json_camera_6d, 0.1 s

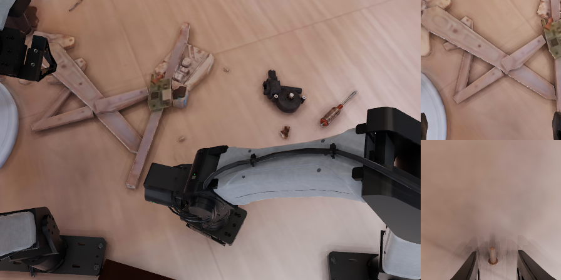R 8 172 692, 4 50 87, 88 40 -26, 31. L -313 -134 595, 11 0 99, 97 21 -11, 97. Camera 709, 0 -48 -88
{"right": {"position": [0.008, 0.172, 0.692], "rotation": [0.473, -0.773, 0.422, 0.880, 0.395, -0.263], "gripper": 0.031}, "left": {"position": [-0.313, -0.134, 0.595], "rotation": [0.208, -0.978, -0.025, 0.972, 0.209, -0.107], "gripper": 0.097}}

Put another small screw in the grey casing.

{"right": {"position": [0.007, 0.168, 0.693], "rotation": [0.473, -0.772, 0.425, 0.881, 0.406, -0.244], "gripper": 0.032}, "left": {"position": [-0.312, -0.134, 0.595], "rotation": [0.208, -0.978, -0.024, 0.972, 0.209, -0.108], "gripper": 0.098}}
